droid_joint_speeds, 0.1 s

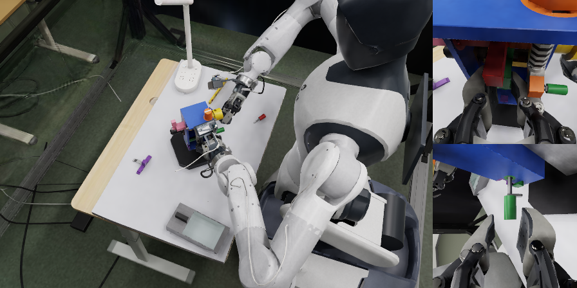R joints 6 -35 -41 -113 38 -14 9, 369 -21 142, 20 89 -41, 47 -45 -76, 26. L joints 64 -29 -24 -124 37 19 0, 414 82 185, 74 -64 -23, -65 -76 0, 14. Camera 110 743 1244, 19 -51 -84, -94 -35 0

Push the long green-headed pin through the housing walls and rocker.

[-0.38, 0.15, -0.03, -0.16, -0.19, -0.09, -0.82, 0.79, 0.00, 0.00, 0.00, 0.00, 0.00, 0.00, 0.00, 0.91]
